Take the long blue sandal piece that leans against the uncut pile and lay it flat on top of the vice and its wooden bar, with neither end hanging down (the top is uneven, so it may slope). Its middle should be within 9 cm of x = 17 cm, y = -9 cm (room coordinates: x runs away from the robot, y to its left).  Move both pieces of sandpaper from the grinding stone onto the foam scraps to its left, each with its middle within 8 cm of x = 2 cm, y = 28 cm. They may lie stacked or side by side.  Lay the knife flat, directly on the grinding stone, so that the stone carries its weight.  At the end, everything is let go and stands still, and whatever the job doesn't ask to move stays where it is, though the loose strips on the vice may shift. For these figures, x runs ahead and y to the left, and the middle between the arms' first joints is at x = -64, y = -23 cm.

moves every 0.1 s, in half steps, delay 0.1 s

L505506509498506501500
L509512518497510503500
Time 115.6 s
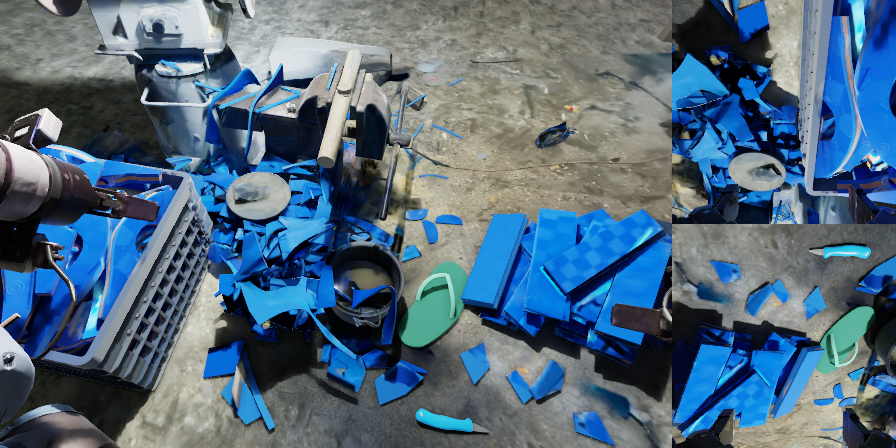C557 R606614288509589546402499521088 L428612329508588547402499519087

L524530545489524507500
L537544569484538510500
L553564600479556514500
L564580624474568517500
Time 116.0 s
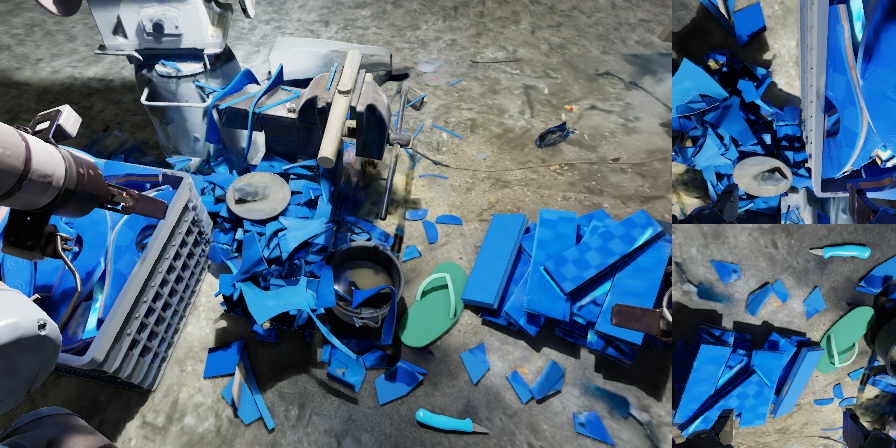C557 R606614288509589546402499521088 L430615334510590543404497528087

L573592642470578520495
L577598651468584521495
L578604655467586523493
L577606658467586523490
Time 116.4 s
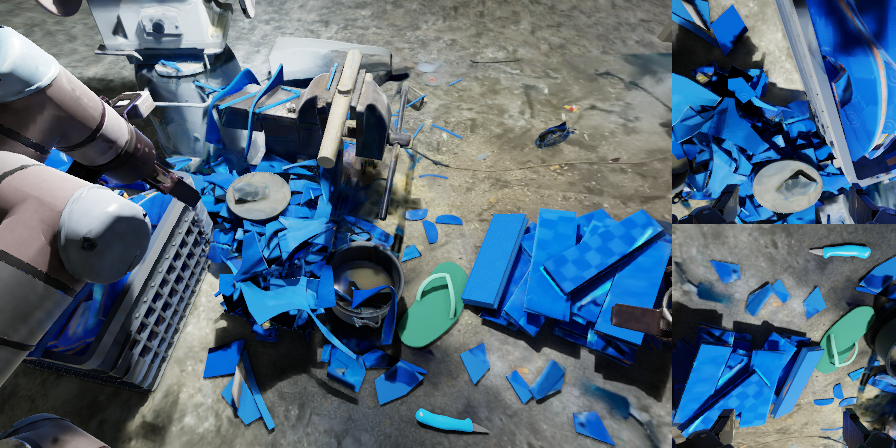C557 R606614288509589546402499521088 L438625349513595528418495556085

L572610653467582523500
L566612648467578525500
L555618638471570524500
L547620630474562526500
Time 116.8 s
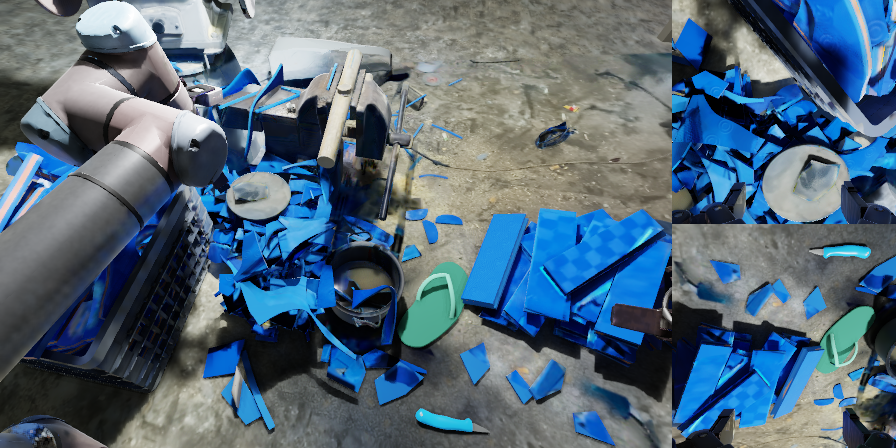C557 R606614288509589546402499521088 L447637368510599510442497582077

L537616616478552527500
L530608604482544525500
L521588579487532520500
L514568560490524515500
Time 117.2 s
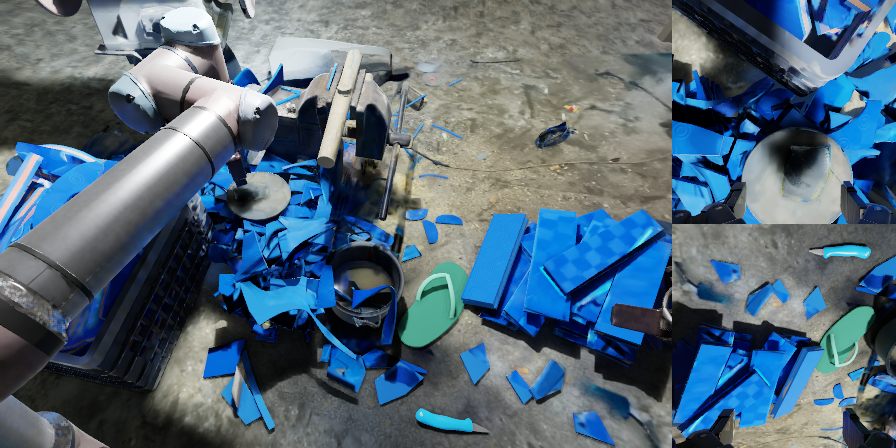C557 R606614288509589546402499521088 L452650381502600500461500592077

L510544539492516510500
L506526523495510505500
L504514514497506503500
L502508508
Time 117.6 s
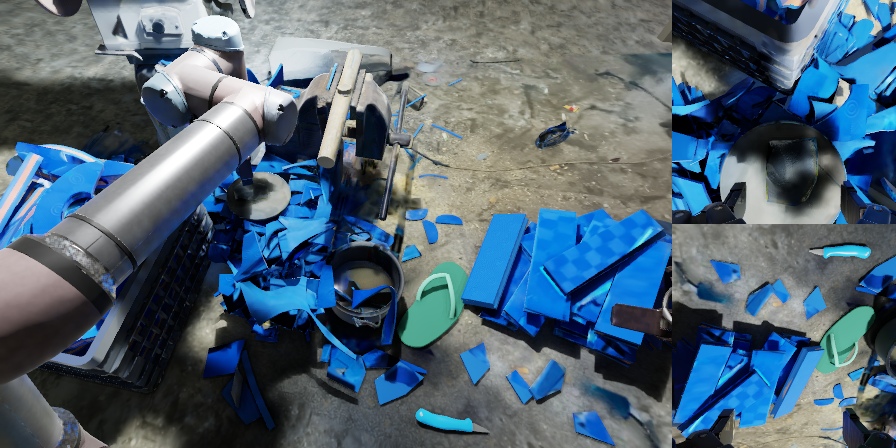C557 R606614288509589546402499521088 L453657388495600496470502595077

L501504504
hold
hold
hold
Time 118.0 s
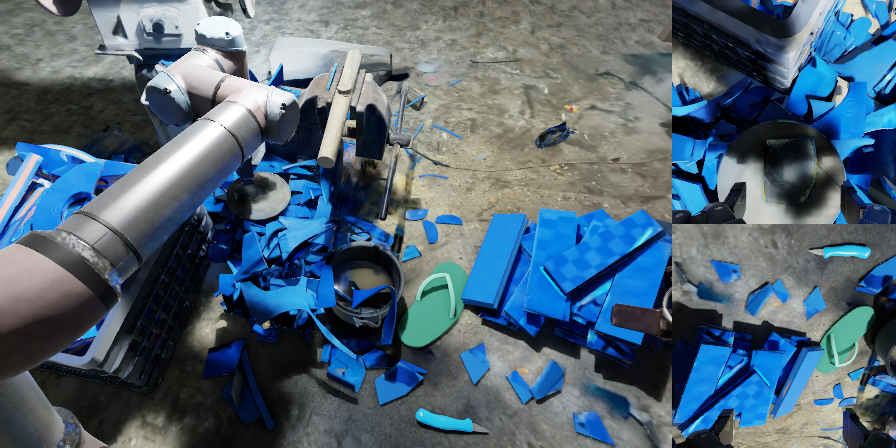C557 R606614288509589546402499521088 L453658388495600495471503596077

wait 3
L499512498500498500500
L499522498500496500500
L497550497502492499500
L495574495502490501500
L495582495501490502500
L493582496501492502500
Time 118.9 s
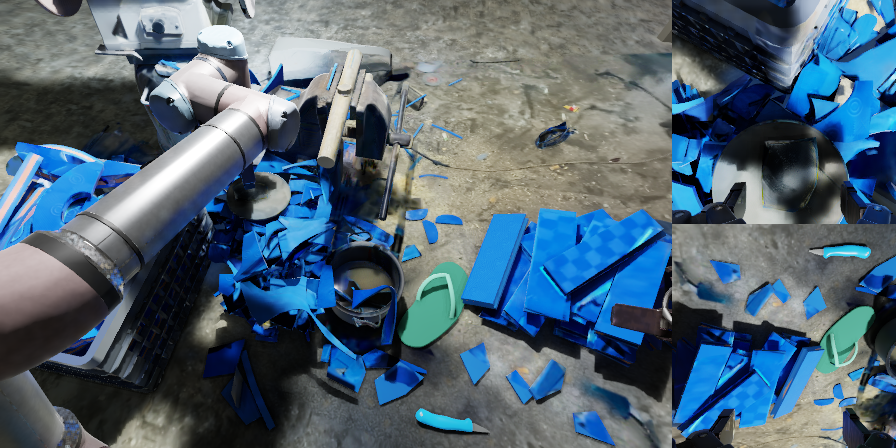C557 R606614288509589546402499521088 L453662388495600496469503595077

L495570497500494500500
L495560497
L497544497
L497532497
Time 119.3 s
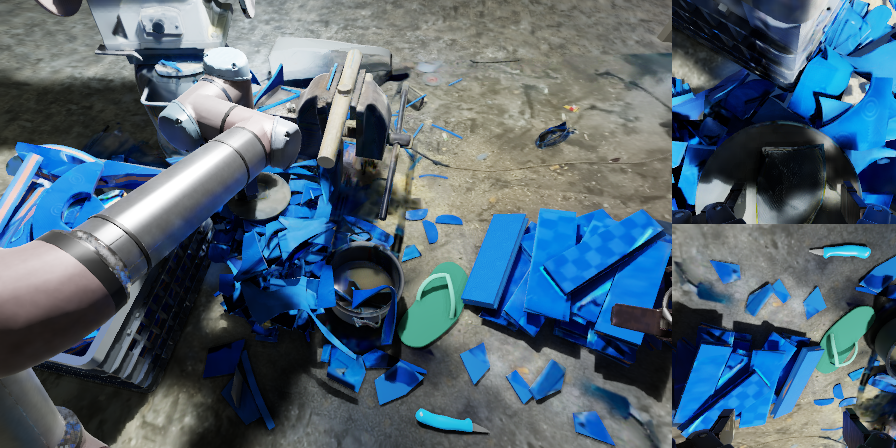C557 R606614288509589546402499521088 L453671388494600496466502594077

L498522499
L498514499
L498508499
L499506498
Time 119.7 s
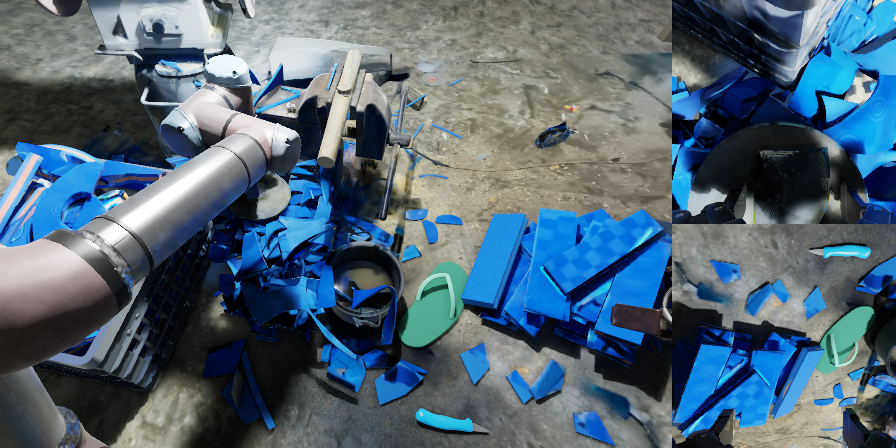C557 R606614288509589546402499521088 L453674388495600496466502594077

hold
hold
L500502500500500500460
L500500500500500500460
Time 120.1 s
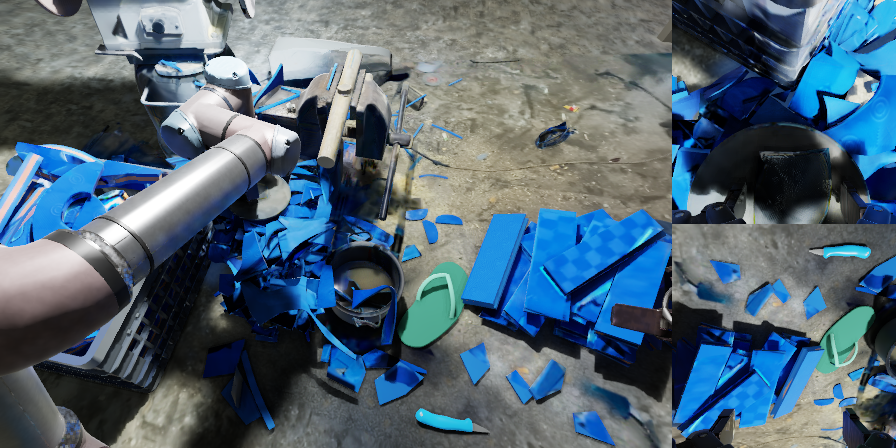C557 R606614288509589546402499521088 L453675388495600496466502594077

L500500500500500500460
hold
L500498500500500500460
L500498500500500500460
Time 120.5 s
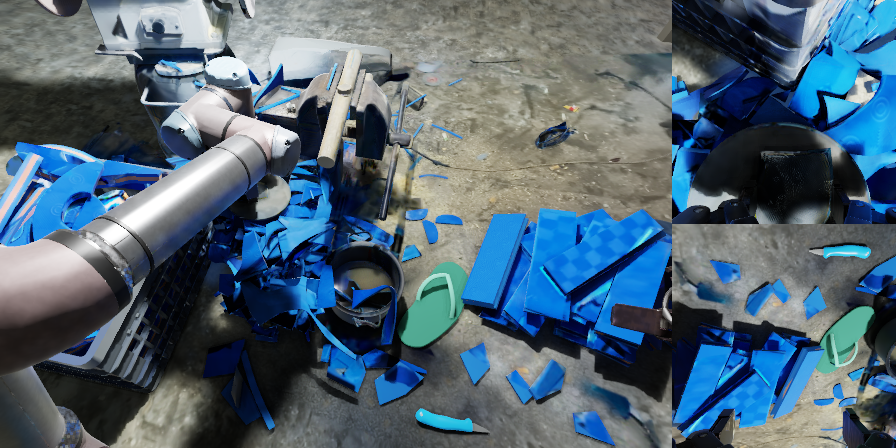C557 R606614288509589546402499521088 L453675388495600496466502594060

L500498500500500500460
L500498500500500500460
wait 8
L501484502
L501468502
L491442506500506500490
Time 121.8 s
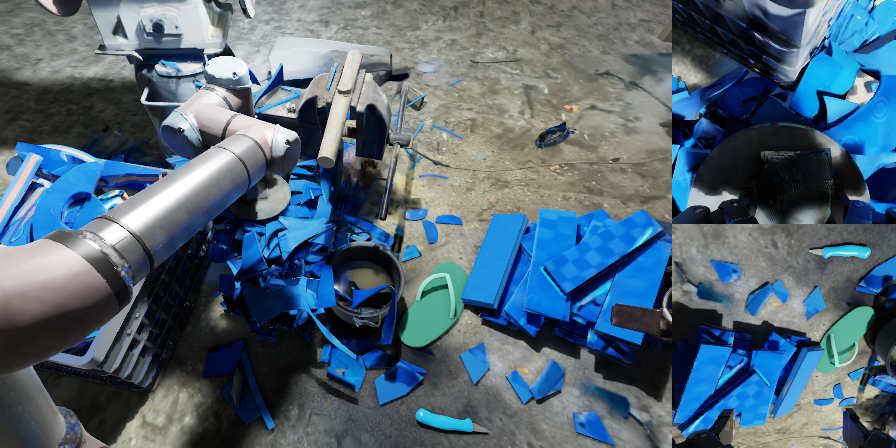C557 R606614288509589546402499521088 L453674388495600496466502594060

L481420513500514500490
L443426528501536498490
L407438541501556496490
L376456554502574493490
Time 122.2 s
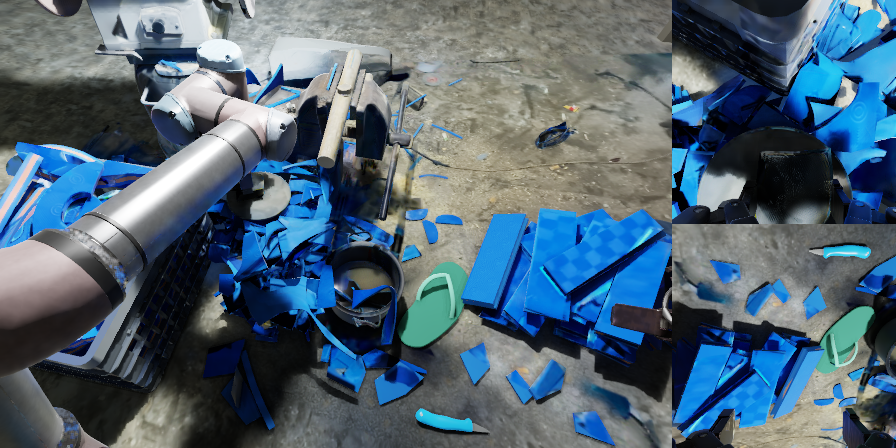C557 R606614288509589546402499521088 L450667389495600496472502596060

L353470562502586493490
L343482564502592491490
L337490566502594491490
L343502562502582493490
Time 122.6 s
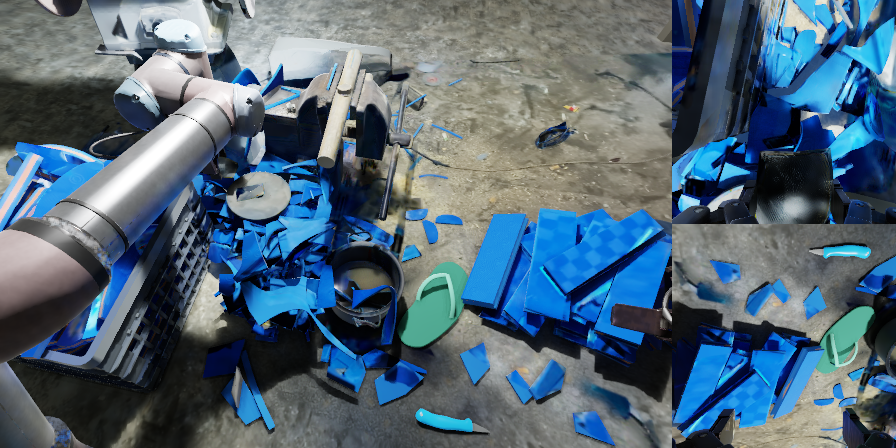C557 R606614288509589546402499521088 L434662396497600498505502600060

L352514560502570493490
L375538550501548496490
L395560540501530498490
L427586528500516500490
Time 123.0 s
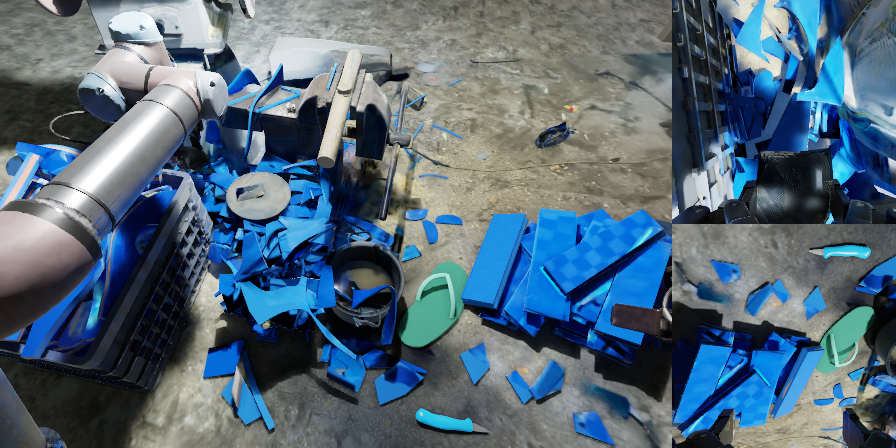C557 R606614288509589546402499521088 L416663404500600500534500594060

L451606517500508500490
L471614508
L484616502
L492600500
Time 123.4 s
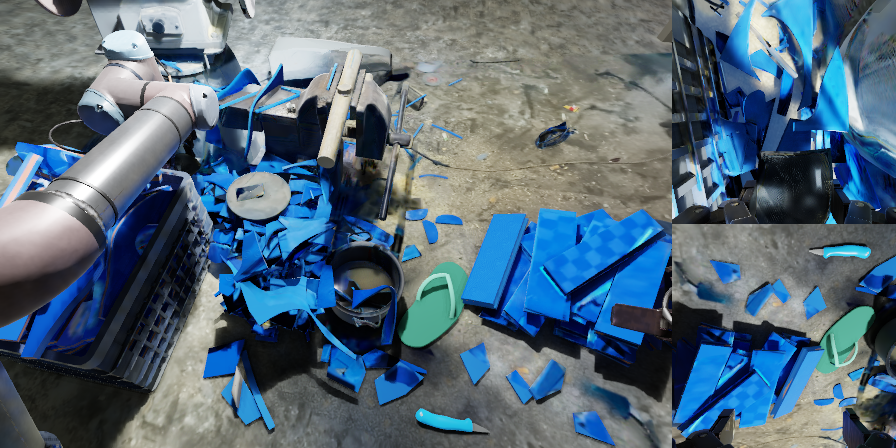C557 R606614288509589546402499521088 L409674407500600500539500592060

L496586499
L498566499
L499548498
L499532498
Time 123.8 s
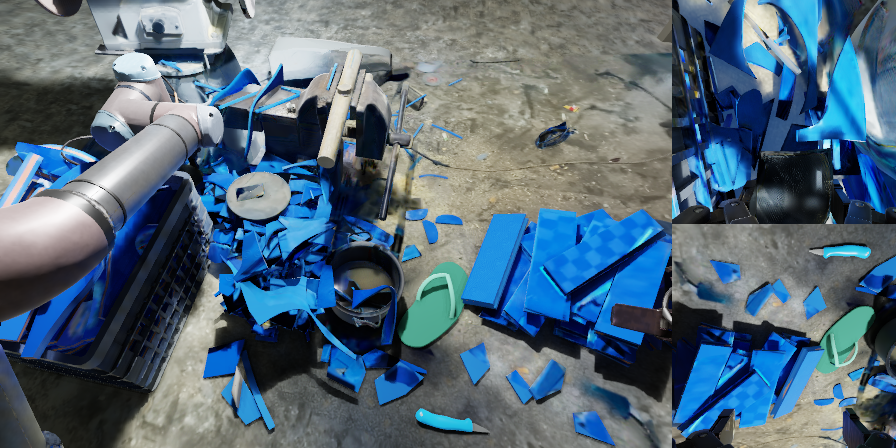C557 R606614288509589546402499521088 L408684407500600500539500592060

L499522498
L499514498
L499510498
L499508498
